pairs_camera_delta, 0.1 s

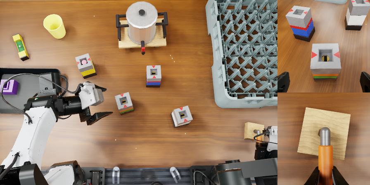R 432 188 832, 3 -21 98, 100 3 -2, 15. L -111 31 787, 83 -8 55, 28 91 -29, 82. Camera 898, -1 -30 -95

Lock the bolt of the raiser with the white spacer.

R: position x=+9 y=-7 z=-18 rotation rx=+0.5 ry=+2.6 rz=-0.8 grip=-15 | L: position x=+12 y=-16 z=-73 rotation rx=+4.0 ry=+0.5 rz=+1.1 grip=-1
